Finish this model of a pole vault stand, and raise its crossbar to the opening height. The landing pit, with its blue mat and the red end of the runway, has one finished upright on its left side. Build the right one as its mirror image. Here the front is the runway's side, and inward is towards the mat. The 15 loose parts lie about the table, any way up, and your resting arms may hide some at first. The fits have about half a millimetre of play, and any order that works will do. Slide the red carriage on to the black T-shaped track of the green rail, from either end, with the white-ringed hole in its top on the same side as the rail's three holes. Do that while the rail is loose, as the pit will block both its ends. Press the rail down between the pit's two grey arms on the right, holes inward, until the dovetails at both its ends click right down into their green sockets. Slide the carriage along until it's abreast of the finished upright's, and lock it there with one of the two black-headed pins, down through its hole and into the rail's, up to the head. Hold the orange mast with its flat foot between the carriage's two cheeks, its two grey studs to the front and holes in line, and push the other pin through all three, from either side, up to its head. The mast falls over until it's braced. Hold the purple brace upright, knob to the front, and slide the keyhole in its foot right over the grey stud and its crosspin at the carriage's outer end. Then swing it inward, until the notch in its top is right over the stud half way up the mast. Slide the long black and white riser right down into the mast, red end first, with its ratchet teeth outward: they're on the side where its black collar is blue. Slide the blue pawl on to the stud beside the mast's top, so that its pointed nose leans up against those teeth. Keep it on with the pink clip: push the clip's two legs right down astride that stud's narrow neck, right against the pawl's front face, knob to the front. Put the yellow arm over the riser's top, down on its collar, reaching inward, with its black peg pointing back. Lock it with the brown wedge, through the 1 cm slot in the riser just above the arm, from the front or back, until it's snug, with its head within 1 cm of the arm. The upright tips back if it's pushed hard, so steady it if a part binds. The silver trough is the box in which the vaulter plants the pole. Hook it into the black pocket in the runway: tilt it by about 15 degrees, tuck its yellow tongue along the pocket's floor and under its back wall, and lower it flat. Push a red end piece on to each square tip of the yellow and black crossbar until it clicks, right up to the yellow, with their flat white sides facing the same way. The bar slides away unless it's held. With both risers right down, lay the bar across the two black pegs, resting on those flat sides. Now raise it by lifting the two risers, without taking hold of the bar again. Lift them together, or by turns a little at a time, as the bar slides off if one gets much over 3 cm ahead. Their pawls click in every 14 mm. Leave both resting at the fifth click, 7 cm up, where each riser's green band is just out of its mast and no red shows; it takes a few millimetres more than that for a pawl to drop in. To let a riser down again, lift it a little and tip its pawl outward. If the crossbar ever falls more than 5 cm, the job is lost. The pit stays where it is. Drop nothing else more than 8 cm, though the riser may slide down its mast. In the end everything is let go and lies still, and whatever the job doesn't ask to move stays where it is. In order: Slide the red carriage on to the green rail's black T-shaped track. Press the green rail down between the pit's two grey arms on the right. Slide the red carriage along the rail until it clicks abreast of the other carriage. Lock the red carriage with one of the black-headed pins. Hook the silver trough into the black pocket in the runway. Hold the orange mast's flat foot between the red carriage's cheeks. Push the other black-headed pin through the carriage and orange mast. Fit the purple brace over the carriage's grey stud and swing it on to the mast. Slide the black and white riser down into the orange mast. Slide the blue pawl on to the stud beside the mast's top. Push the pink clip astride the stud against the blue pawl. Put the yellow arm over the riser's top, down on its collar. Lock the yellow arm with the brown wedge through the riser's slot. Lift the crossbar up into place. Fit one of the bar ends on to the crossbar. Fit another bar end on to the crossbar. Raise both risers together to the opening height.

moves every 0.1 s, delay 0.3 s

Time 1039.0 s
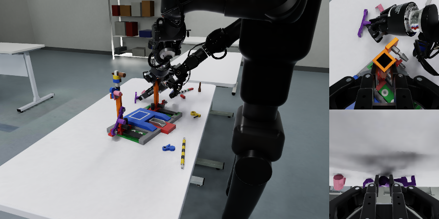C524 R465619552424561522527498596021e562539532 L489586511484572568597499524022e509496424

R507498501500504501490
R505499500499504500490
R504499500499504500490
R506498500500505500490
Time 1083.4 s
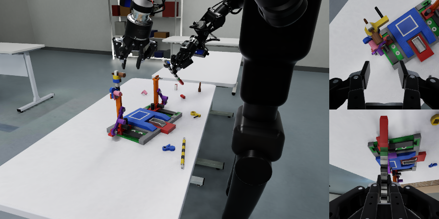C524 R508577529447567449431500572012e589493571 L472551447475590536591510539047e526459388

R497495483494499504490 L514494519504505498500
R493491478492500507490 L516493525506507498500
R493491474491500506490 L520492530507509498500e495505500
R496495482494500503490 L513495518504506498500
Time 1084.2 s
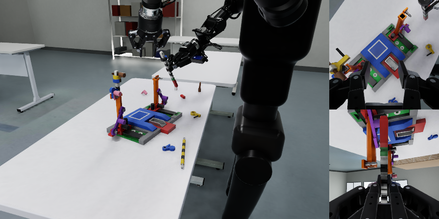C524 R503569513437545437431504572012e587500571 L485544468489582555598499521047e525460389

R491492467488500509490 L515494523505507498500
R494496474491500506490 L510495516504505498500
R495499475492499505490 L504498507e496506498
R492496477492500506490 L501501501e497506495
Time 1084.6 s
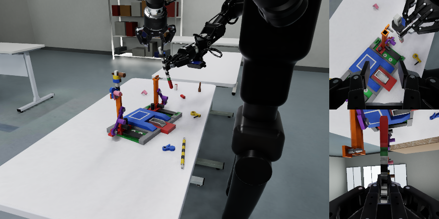C524 R499565501432526431430506571012e583506569 L492541479498577564599495509047e523461391

R495498476493499505490e493523492
R496498482494499504490e496520493
R497501487495500503490
R498500488496500503490
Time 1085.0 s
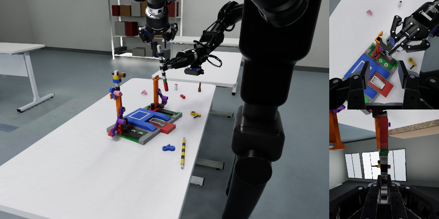C524 R496563492431513429429508570012e579514566 L494540481501576565600493507047e522463391

R498499489497500503490
R497500491498500502490
R497499492498500502490
R497499492497500502490
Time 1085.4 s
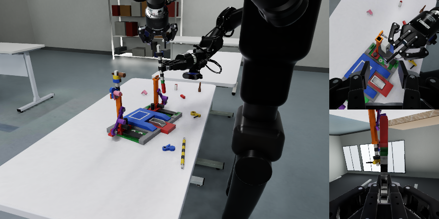C524 R495563487431505428429509570012e577520564 L493540481500576565600493507047e522463391

R498499492497500502490
R499500494 Le498505495
R499500497 Le498505495
hold
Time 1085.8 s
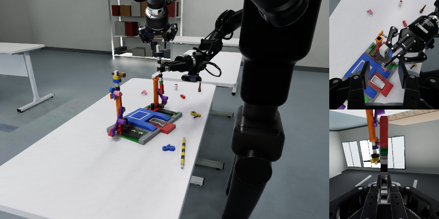C524 R494562484430501428429510569012e576522562 L493540481500576565600493507047e522463391

hold
hold
hold
hold
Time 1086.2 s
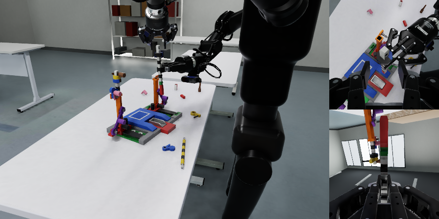C524 R494562484430500428429510569012e576523561 L493540480500576565600493507047e521464390

hold
hold
hold
L500502502
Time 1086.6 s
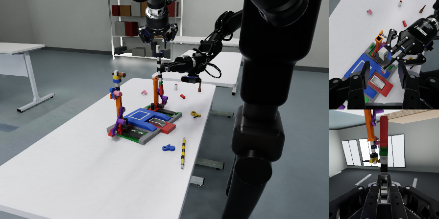C524 R494562484430500428429510569012e575523561 L494540481500576565600493507047e521464390

L500504504
L500505505500499500500
L500505505
L501505505
L502505506501499500500
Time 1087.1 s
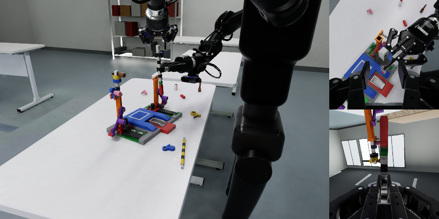C524 R494562484430500428429510569012e575523561 L493542481499576565599494508047e521465391

L500505506
L502506505
L501505505
L500505506
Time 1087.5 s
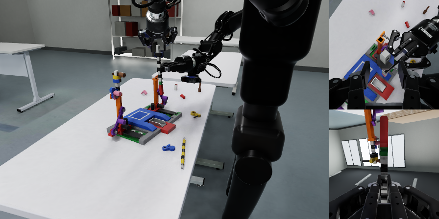C524 R494562484430500428429510569012e575523561 L493544483498576565599494510047e520466392

L500505506
L500505506
L499505506
L500505506
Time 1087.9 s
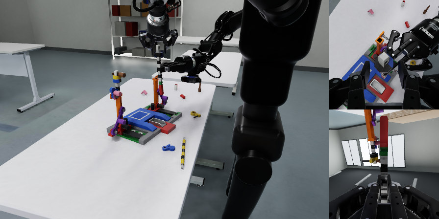C524 R494562484430500428429510569012e575523561 L494546485499576565599494509047e518466394

L500505506
L500503504
L500501502
hold
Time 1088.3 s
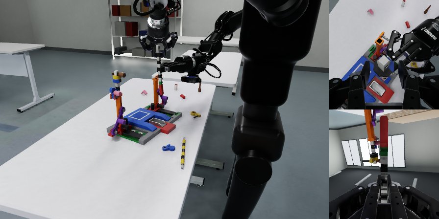C524 R494562484430500428429510569012e575523561 L494548487499576565599494509047e517467396

hold
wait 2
L500499501501500500460
L499499501501499500460
L499500500500499500467
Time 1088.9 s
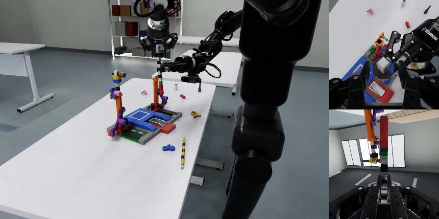C524 R494562484430500428429510569012e575523561 L494549487499576565599494509047e517468397

L500500500500500500470
L500500500500500500470
L500500500500500500470
hold
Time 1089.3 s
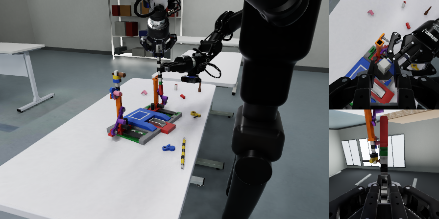C524 R494562484430500428429510569012e575523561 L493549488498575566599494510030e517468397

hold
hold
hold
R500500500500500500520
R500500500500500500520
R500500500500500500516
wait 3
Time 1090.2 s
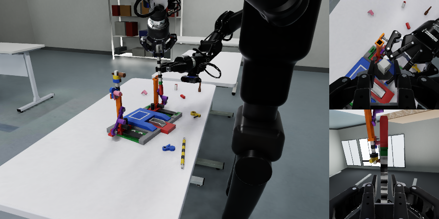C524 R494562484430500428429510569030e575523561 L493549488498575566599494510030e517468397

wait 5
R503500502
R506500505
R509501510
R511503512
R507503509
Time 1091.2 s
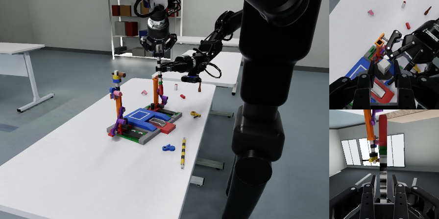C524 R495561484430500428429510569031e576523562 L493549488498575566599494510030e517468397

R506503507
R507502507e510504505
R508503507e511504505
R507504508
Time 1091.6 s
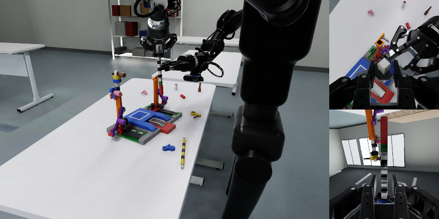C524 R497561487430500428429510569031e579522564 L493549488498575566599494510030e517468397

R506503507
R506502507
R506502505
R504503503
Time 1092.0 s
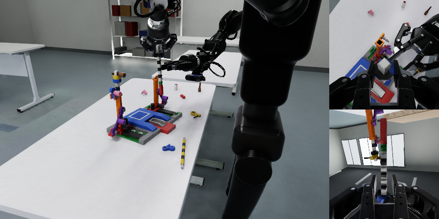C524 R500562490430500428429510569031e582523566 L493549488498575566599494510030e517468397

R502502502
R502502501
R501502501
R501502501
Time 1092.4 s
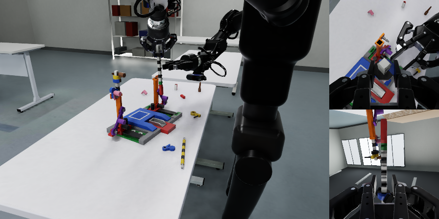C524 R501562491430500428429510569031e583522566 L493549488498575566599494510030e517468397

R501503501
R501502501
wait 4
R502502512504501501500
R504503525507502501500
R503502535509504501500 L499492504
R504501537511504501500 L499484509501499501490
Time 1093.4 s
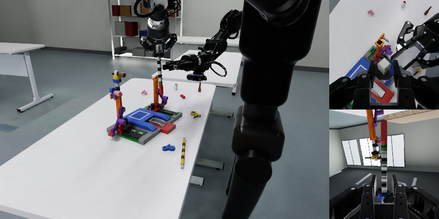C524 R502563492430501428428508569031e585521568 L493549488498575566599494510030e517468397

R503501535510504501500 L499480512
R502500536510504501500 L498479516501498502490
R503501537510504501500 L496475521501497502490
R503500538511504502500e520489507 L496473524502498503490
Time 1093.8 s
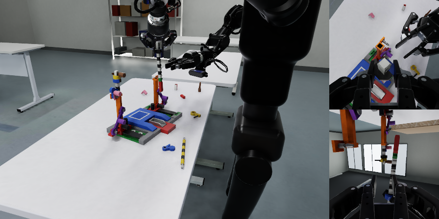C524 R504564506427510432432497573031e590515571 L493544490497575566599494511030e518466398

R502500523507502501500e513495504 L497484515
R502501525506503501500 L498489518501498502490
R504503531509503501500 L496488526501496502490
R504503539511504501500 L496485533502497503490
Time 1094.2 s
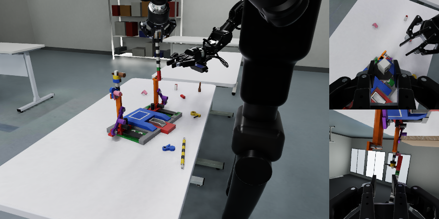C524 R505565519424518437435487575031e596510574 L492535498493573568599497514030e520463403

R501500525506503501500 L497492520501499502490
R502500524506503501500 L499501514501499502490
R504501530509503501500 L498507516501498502490
R503501539511504501500 L498509519501498501490
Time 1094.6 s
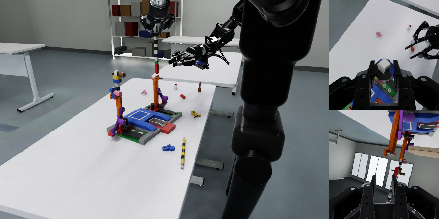C524 R507566530422524443438477575031e601507575 L490531508488572568598499518030e520463410

R501499525507503501500 L499505512
R502500524507503501500 L500507504
R504502530509503501500 L500510502
R504501539510504502500 L500513501
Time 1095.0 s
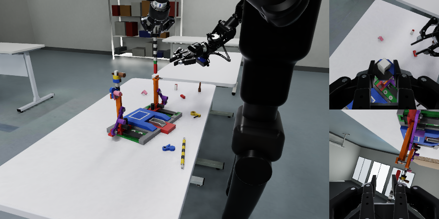C524 R508567542419530449441468574031e604504576 L489533513485571569598501521030e519465414

R501499524506503501500 L501509500
R502501524507503501500 L500503500
R503501530509503501500
R504501538511504501500
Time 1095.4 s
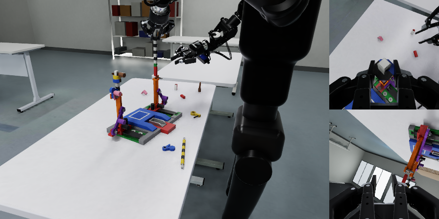C524 R510568553417535456445459572031e607502576 L489537514485571569598500521030e518466415

R502500523507503501500
R502500523506503501500
R504501529508503501500
R504501533509503501500
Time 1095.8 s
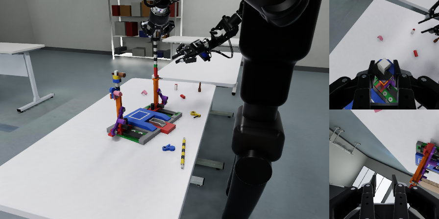C524 R511569564415539464448449569031e609501576 L489537514485571569598500521030e518466415

R503501524507502501500
R502501519505502501500
R502501517504502501500
R502501515504502501500
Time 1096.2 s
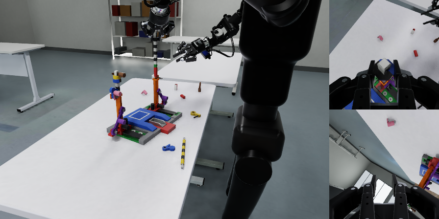C524 R513570575414541471451441564031e610501576 L489537514485571569598500521030e518466416

R501501511504501500500
R501501509
R501499509502501501500e504504500
R500500507502501501500e504504500
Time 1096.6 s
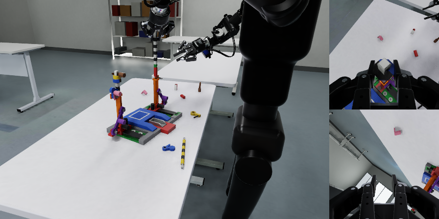C524 R514571581413543476452437562031e610501576 L489537514485571569598501521030e518466416

R503503508502501499500
R501501509502501500500
R499499506
hold
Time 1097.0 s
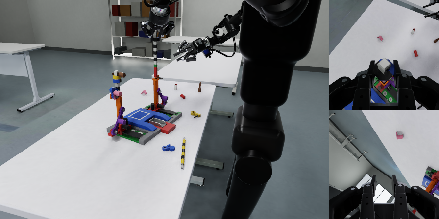C524 R514571584413543478453436560031e611502576 L489537514485571569598501521030e518466416

R499499499
R499499499
R499499499
hold
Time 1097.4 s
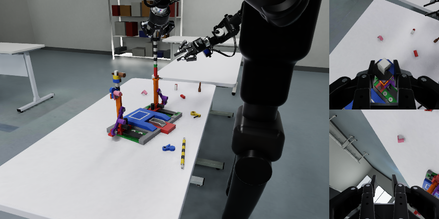C524 R514571586412543479454435560031e611502576 L489537514485571569598501521030e518466415

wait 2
L500502499
L500503498501500500490
L501504497
L500504496
L500502498
L500502499
L500501499
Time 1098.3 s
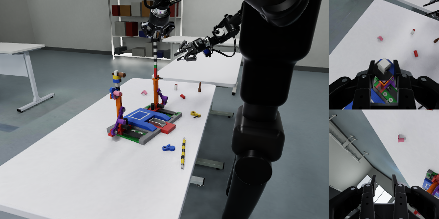C524 R514571585412543479454435560031e611502576 L489538513485570570598501521030e518466415

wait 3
L500501499
L500502499
L500503500
L500503500
hold
hold
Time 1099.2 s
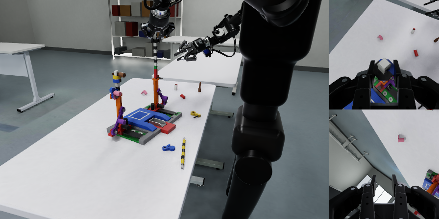C524 R514571585412543479454435560031e611502576 L489539513485570570598500521030e518467415

hold
hold
hold
L501502500
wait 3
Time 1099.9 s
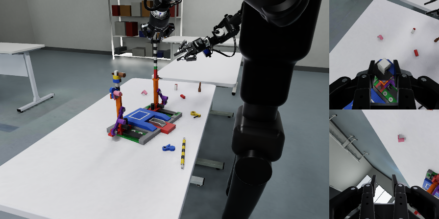C524 R514571585412543479454435560031e611502576 L489539513485570570598500521030e517467415

hold
L500501500
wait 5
L500502500
L500502500
hold
hold
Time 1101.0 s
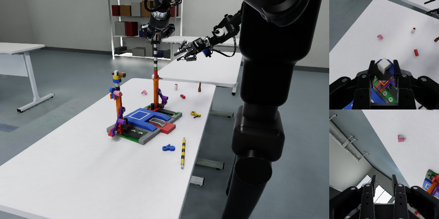C524 R514571585412543479454435560031e611502576 L489540513485570570598500521030e517467415

hold
hold
L500501500
L500502500
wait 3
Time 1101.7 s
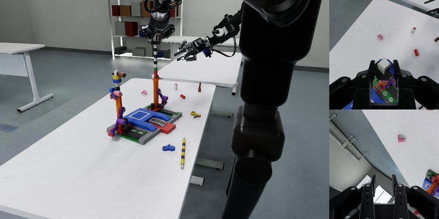C524 R514571585412543479454435560031e611502576 L489541513485570570598500521030e517468415

hold
L499501500
hold
hold
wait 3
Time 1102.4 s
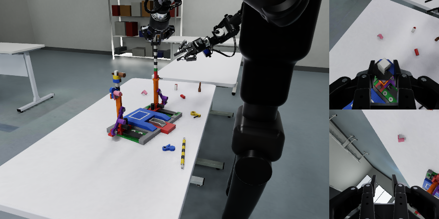C524 R514571585412543479454435560031e611502576 L489541513485570570598500521030e517468415

L500503500
L501506500
L501506500
L501507500
L500507500
L500506499
L500506499
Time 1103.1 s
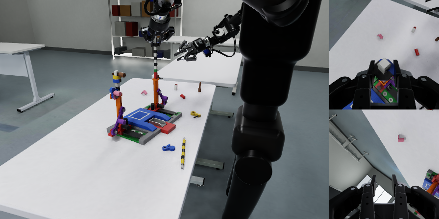C524 R514571585412543479454435560031e611502576 L489543513485570570598500521030e516469415

L500508499
L501507499
L501507499
L501508499
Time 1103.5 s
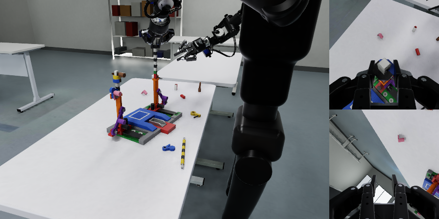C524 R514571585412543479454435560031e611502576 L489545513485570570598500521030e516470416

L501507499
L501507499
L500509499
L500507499
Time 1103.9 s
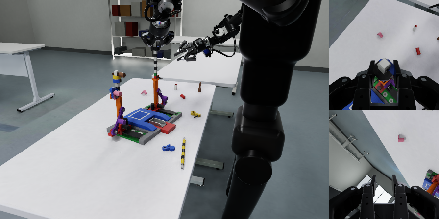C524 R514571585412543479454435560031e611502576 L489547513485570570598500521030e515471416

L500507499
L500508500
L500506499
L500506499
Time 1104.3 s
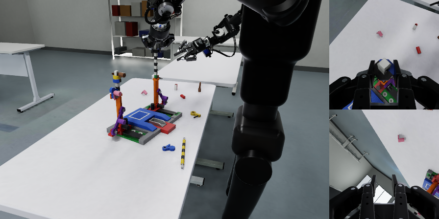C524 R514571585412543479454435560031e611502576 L489550513485570570598500521030e515472417

L500507499
L500507499
L500507500
L500508500
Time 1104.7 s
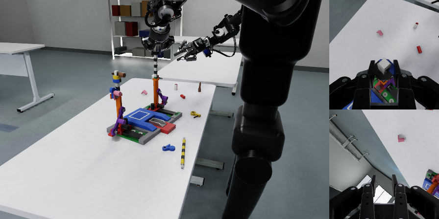C524 R514571585412543479454435560031e611502576 L489552513485570570598500521030e514473417

L500506499
L500505499
L500507500
L500506500
